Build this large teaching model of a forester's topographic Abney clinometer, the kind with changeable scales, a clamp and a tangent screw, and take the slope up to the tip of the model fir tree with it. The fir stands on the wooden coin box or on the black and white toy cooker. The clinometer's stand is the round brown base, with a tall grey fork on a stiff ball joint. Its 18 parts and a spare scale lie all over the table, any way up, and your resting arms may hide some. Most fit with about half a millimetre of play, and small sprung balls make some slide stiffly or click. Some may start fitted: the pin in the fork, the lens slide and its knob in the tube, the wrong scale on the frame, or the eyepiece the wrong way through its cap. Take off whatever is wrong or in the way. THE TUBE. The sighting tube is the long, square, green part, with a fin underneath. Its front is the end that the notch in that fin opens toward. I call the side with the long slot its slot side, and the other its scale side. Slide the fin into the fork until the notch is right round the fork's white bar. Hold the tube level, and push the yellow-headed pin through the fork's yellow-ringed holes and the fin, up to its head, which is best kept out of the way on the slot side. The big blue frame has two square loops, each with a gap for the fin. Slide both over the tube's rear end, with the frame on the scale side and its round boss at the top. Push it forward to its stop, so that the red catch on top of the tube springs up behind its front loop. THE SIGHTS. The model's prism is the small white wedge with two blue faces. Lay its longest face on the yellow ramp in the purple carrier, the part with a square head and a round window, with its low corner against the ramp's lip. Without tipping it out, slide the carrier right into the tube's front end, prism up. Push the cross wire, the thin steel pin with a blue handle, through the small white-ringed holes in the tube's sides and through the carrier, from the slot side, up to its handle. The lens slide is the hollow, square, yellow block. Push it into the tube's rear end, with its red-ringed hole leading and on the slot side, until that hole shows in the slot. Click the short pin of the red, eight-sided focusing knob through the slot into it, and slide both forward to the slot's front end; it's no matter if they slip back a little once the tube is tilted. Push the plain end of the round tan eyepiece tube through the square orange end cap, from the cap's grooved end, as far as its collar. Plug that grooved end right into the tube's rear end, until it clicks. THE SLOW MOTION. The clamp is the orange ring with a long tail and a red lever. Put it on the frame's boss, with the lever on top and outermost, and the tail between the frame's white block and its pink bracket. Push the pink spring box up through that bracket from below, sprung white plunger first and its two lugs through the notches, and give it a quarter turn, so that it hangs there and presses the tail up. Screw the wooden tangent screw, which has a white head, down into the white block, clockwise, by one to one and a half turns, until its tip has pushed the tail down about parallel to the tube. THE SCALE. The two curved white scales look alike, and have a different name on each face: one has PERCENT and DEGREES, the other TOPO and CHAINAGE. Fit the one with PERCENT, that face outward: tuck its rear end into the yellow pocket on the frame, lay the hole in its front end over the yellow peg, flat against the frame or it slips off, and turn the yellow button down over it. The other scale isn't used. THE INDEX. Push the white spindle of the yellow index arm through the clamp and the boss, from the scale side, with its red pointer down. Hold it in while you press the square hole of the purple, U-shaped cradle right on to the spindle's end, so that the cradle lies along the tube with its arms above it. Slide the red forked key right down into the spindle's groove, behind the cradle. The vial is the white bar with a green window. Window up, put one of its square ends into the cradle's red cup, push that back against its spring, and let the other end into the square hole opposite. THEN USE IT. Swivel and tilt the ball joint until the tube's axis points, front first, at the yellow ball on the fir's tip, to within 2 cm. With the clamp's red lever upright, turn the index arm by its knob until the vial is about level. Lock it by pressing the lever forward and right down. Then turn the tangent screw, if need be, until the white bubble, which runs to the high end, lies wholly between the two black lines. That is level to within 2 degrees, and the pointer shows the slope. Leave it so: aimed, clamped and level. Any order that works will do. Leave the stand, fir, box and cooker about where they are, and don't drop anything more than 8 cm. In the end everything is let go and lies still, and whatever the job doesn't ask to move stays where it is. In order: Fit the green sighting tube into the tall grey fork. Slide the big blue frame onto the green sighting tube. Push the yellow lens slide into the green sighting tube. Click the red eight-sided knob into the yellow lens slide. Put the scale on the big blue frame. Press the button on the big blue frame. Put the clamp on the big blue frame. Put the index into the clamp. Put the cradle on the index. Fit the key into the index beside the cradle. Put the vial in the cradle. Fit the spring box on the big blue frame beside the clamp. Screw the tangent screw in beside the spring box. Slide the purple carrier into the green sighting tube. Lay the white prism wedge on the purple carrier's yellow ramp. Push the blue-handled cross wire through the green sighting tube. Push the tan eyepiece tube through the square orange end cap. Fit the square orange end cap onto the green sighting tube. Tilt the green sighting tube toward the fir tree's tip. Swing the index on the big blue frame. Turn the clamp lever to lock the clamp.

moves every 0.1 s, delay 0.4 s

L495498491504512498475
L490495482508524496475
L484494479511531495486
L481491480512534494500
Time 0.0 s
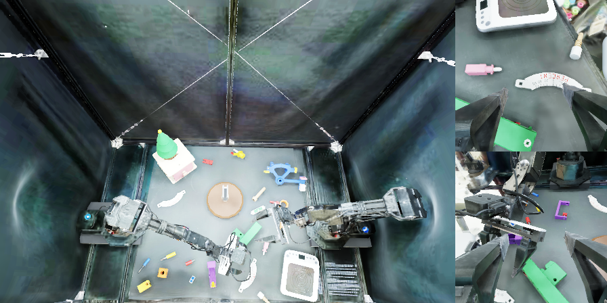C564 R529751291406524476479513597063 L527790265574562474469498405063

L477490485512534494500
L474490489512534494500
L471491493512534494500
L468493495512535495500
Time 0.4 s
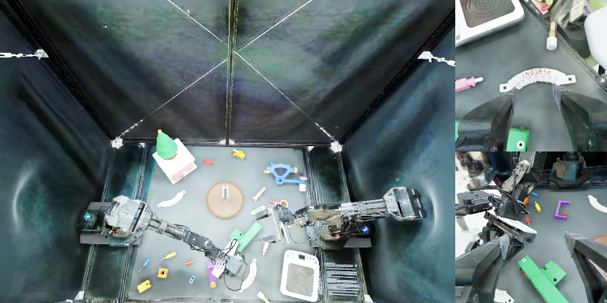C564 R529751291406524476479513597063 L521791256564563457438510423039

L465495500512535496500
L463496503512534496500
L461497509512534497500
L458499513512534499500
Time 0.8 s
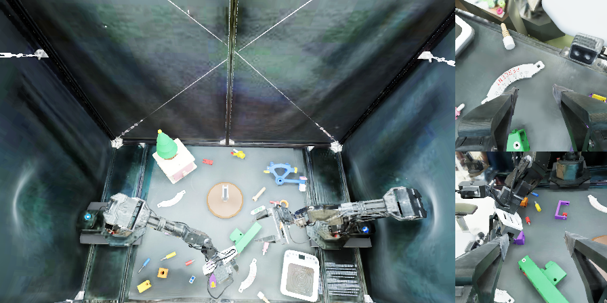C564 R529751291406524476479513597063 L510791251544568442411523460039

L456499519511534500500
L455500523511534501500
L454499530511534503500
L453498533511534504500
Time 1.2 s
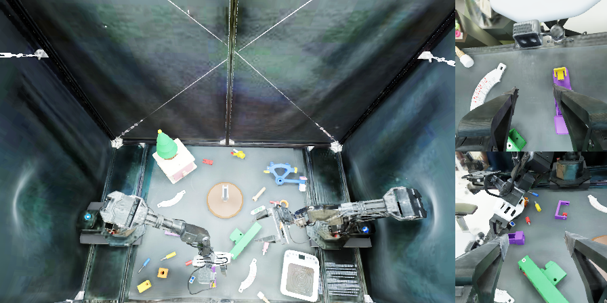C564 R529751291406524476479513597063 L495792252518577439404528507039

L453495538511533506500
L454495541511532508500
L460493541509527508500
L464492538508523509500
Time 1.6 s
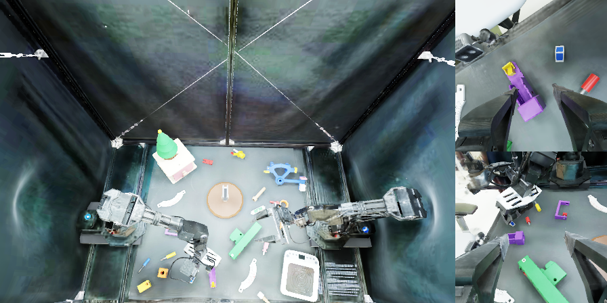C564 R529751291406524476479513597063 L478794260489585448417521552039

L473491532506518507500
L478491527505514506500
L487494517502508504500
L494496509501503502500
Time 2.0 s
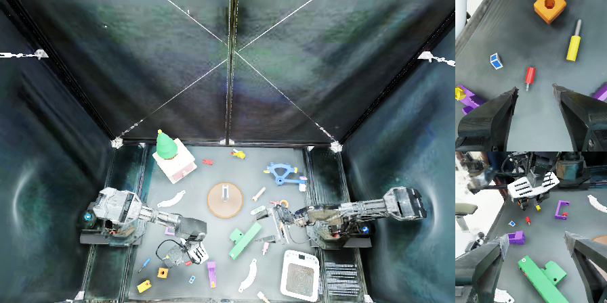C564 R529751291406524476479513597063 L462793273464587467440506580039

L498497505
L499498503
L500497502
L499498502
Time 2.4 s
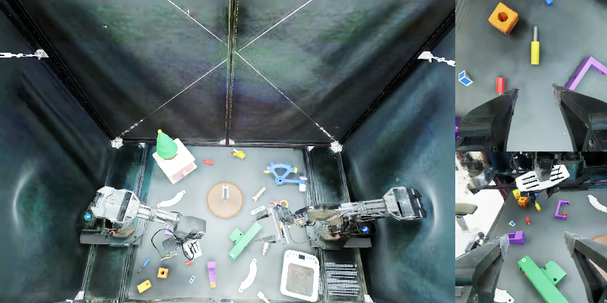C564 R529751291406525476479513597063 L457791279456586476451500587039

L500498502
hold
hold
hold
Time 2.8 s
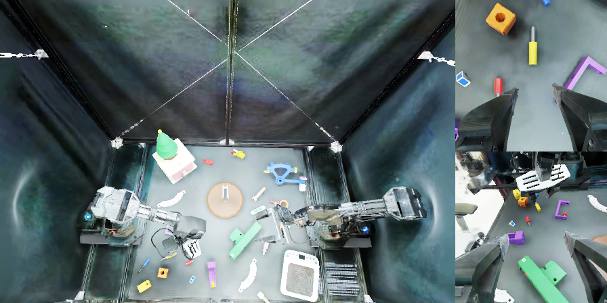C564 R529751291406525476479513597063 L457791279456586476452500587039

hold
L496508496499501500500
L493517493500503500500
L494515493
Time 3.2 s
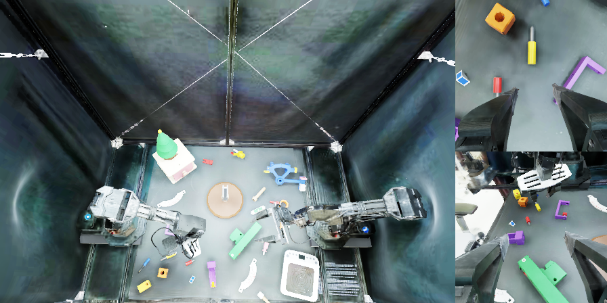C564 R529751291406525476479513597063 L457790279456586475451500587039

L493516492500504501494
L491517492500504501494
L492518492500504501500
L493515492500504501500
L494512494500503501500
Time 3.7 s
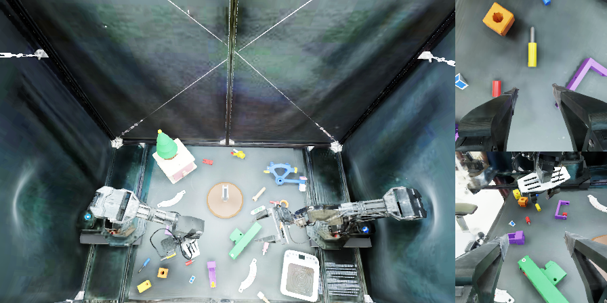C564 R529751291406525476479513597063 L455794278456587476453501588036

L494511496
L494511496
L494511495501502501500
L493511495501503501500
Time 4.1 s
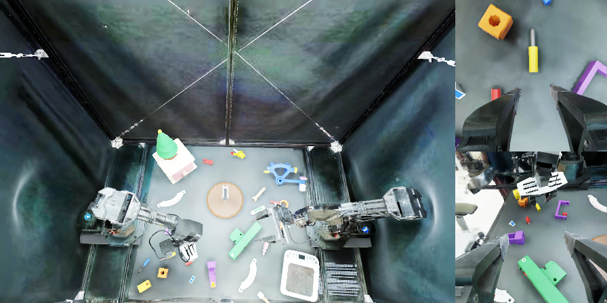C564 R529751291406525476479513597063 L453798277456587476455502589033

L493511495501503502500
L495509496
L496507498
L497505498
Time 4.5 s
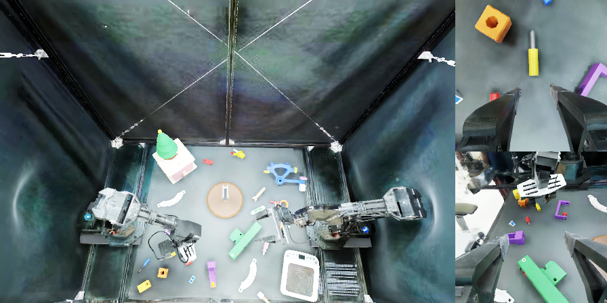C564 R529751291406525476479513597063 L452800276456587477456502590033

L498505498
L497504498
L498505498
L498503499
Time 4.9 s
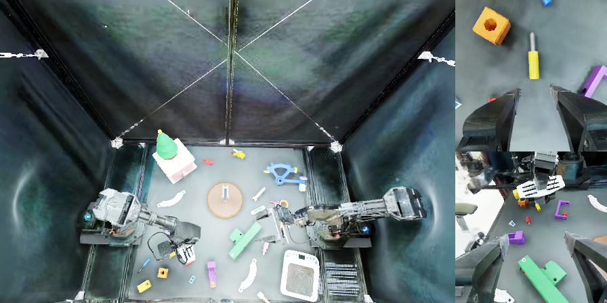C564 R529751291406525476479513597063 L451801276455587477457501590033

L499502499
hold
hold
hold
hold
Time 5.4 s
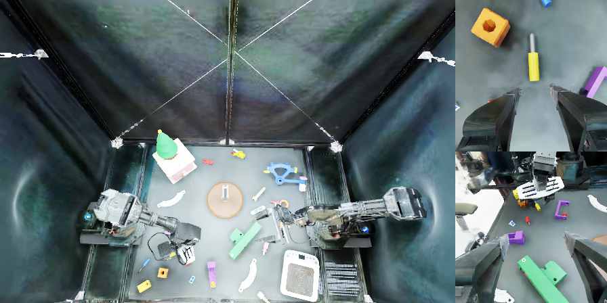C564 R529751291406525476479513597063 L451802275454586478458500591033

L496507499501500499500
L494514497
L492515497501500499500
L493513497
L494511497
L496509496
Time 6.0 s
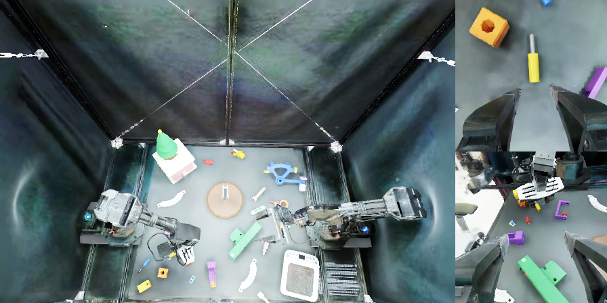C564 R529751291406525476479513597063 L450804275455587479458500591033

L496508497
L496506497
L497506498
L496507498
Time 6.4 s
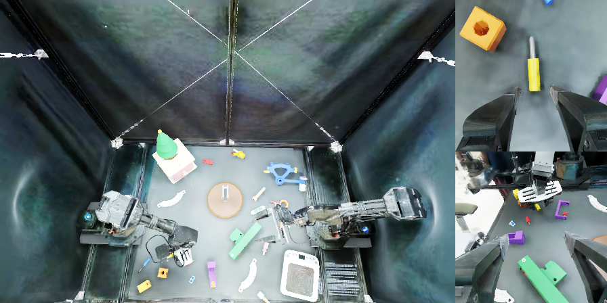C564 R529751291406525476479513597063 L448809274456587480458500591033

L496506498
L498503498
hold
hold
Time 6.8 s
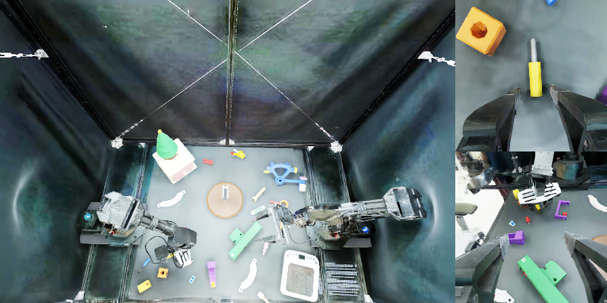C564 R529751291406525476479513597063 L447811273456587480458500591033

hold
L499500500499500500492
L499500500500500500492
L500500500500500500495
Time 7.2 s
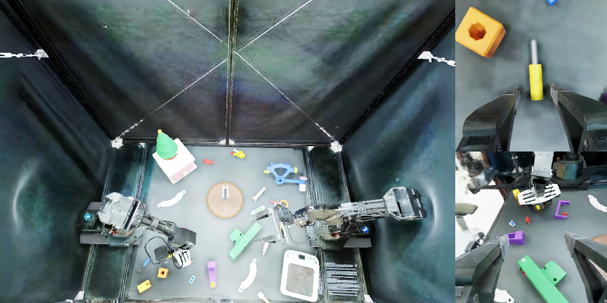C564 R529751291406525476479513597063 L446812273456587480458500591033

hold
hold
hold
L500500500500500500487
L500500500500500500487
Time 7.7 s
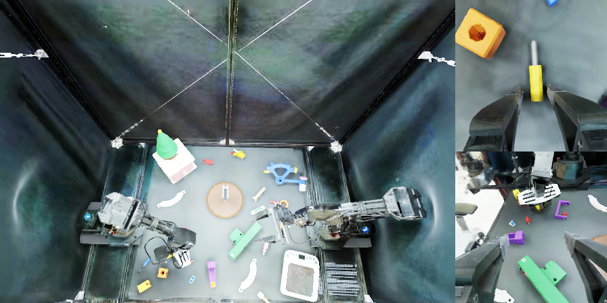C564 R529751291406525476479513597063 L446812273455587479458500591025

L500500500500500500492
hold
hold
hold
L500500500500500500487
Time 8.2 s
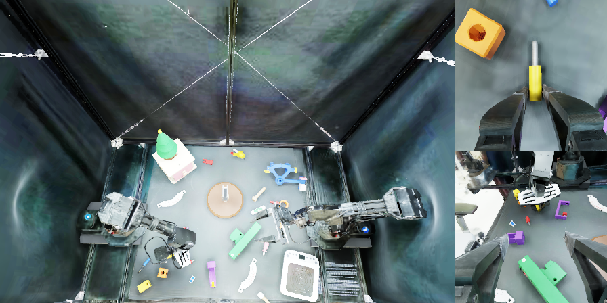C564 R529751291406525476479513597063 L446812273455587479458500591014

L500500500500500500487
L500500500500500500488
L500500500500500500488
L500500500500500500488
hold
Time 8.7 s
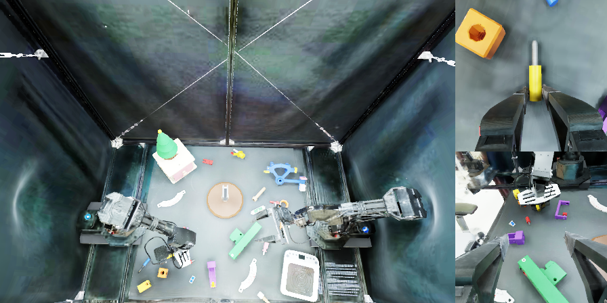C564 R529751291406525476479513597063 L446812273455587479458500591013

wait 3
R492497510506503499491 L500491501
R483494520513507499491 L500482502
R477490528517509497495 L501468502499499496490
R476492530517510495500 L503458502498498492490
R483501528516508491500 L499447504495497484490
R489510526515507488500 L494440508494496479490
R498521523513505485500 L505447492486488478490
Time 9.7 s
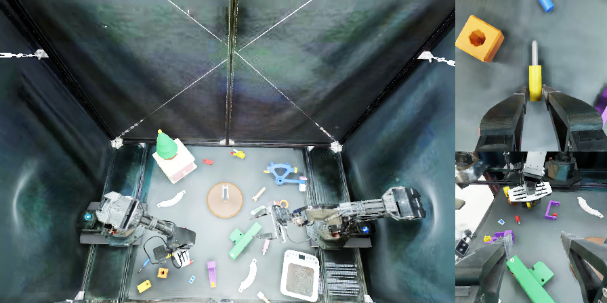C564 R525751296406529485484499599055 L445807273455587479459500591013

R504527521512503484500 L518458474478481480490
R509531518511501482500 L532465465474476482490
R511532515510499482500 L540466464472474484490
R514531511507498481500 L545464471473472486490
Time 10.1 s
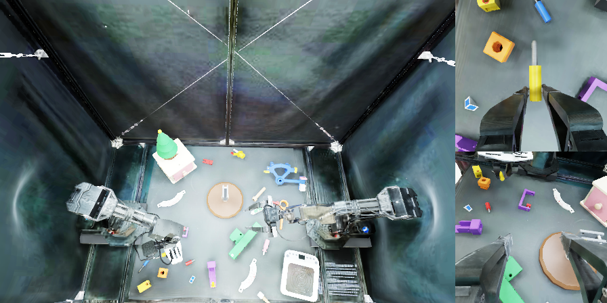C564 R521756304410545499489481597055 L445788273476592470456517588013

R516530508506497481500 L548461480474470487490
R518529504504495481500 L549459491475468488490
R518527501503494482500 L550458499475467489490
R520526498501493482500 L549458511476466491490
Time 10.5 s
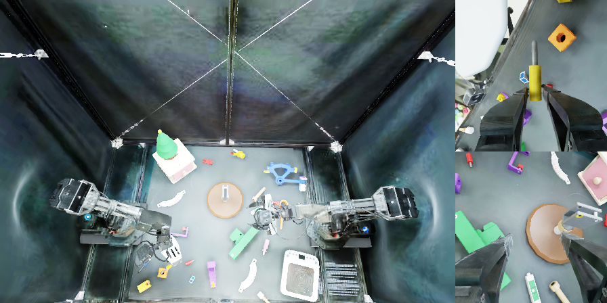C564 R526769309423564505479469593055 L457777260507580440441552562013

R521524496501491482500 L547459520477465492490
R521521493499490483500 L544463531478463494490
R521519491498489483500 L540466538479463496490
R521516488496488484500 L534472547479462499490
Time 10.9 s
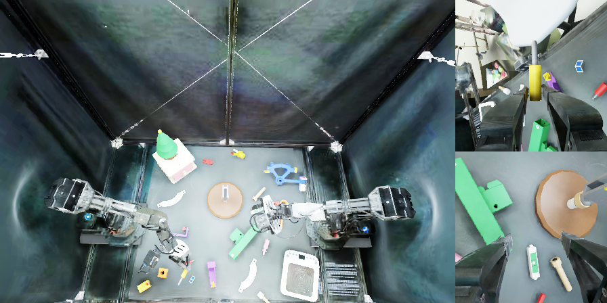C564 R534780309441581503463470588055 L473763257542557429434573520013

R521514486495487485500 L529477552480463501490
R512514483493487486500 L521485557480463503490
R504515482493487486500 L515492559480463505490
R485516484495491489500 L506500559479464508490
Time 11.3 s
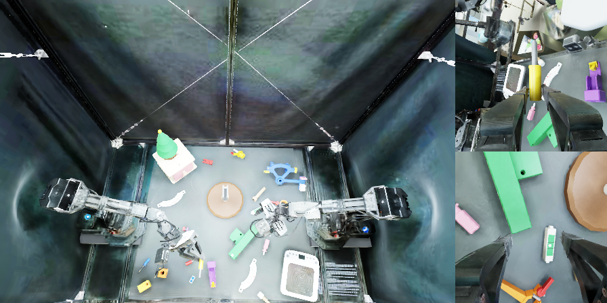C564 R543789305461592495443480579055 L486752268573538443440576474013

R470517487497494492500 L500506558479465510490
R467517488498496495500 L492514554478466512490
R471514490498496497500 L486519551477467513490
R482507494 L479525542476469515490
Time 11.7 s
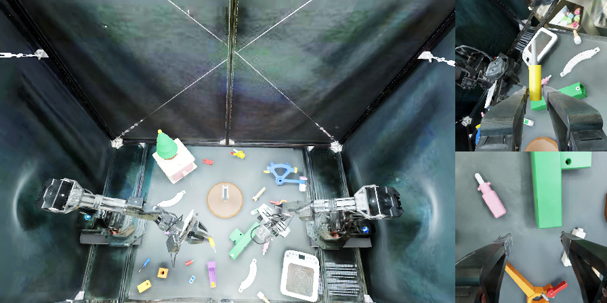C564 R545795300479596484429496570055 L492749288590533471456562435013

R490500496 L474529535476471516490
R495497497 L469533526476475519490
R496496498 L467536520475477520490
R497496498 L477531521480484517490
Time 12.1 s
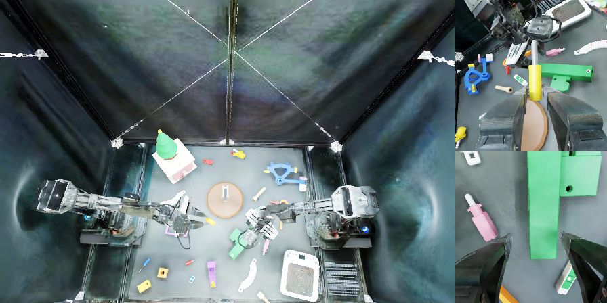C564 R536802297486597481425502566055 L487756305590544497480535409013

R497496498 L489525524488491512490
R498496498 L500517529493495506490
R498497499 L506512530495497503490
R499497500 L510505534496497499490
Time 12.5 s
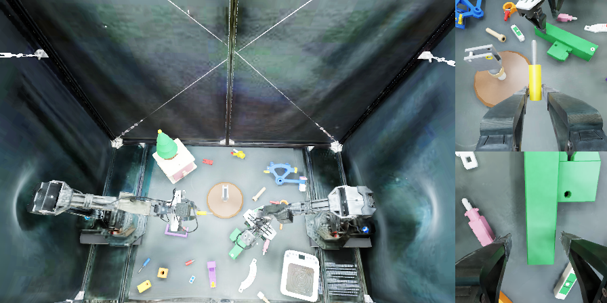C564 R536802297486597481425502566055 L476768312577564505500509400013

R499498500 L514499537497496495490
L515494538498495493490
L513492535498495493490
L510492524498495495490
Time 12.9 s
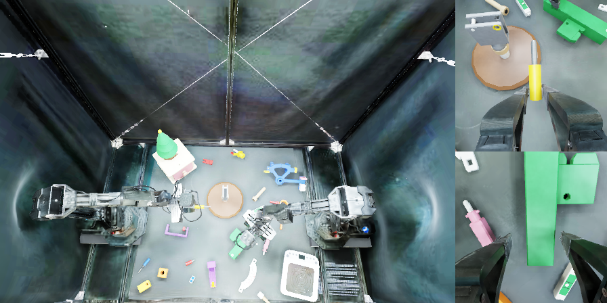C564 R535802296486597481425502566055 L475775321572570503500505400013

L507493514499496497490
L507493506
L507493505
L506494504
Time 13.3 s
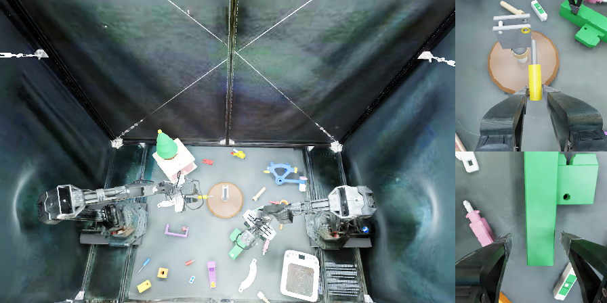C564 R535802296486597481425502566055 L477775332575566505504503400013

L506493504
L504495503
L502498502
L502499501
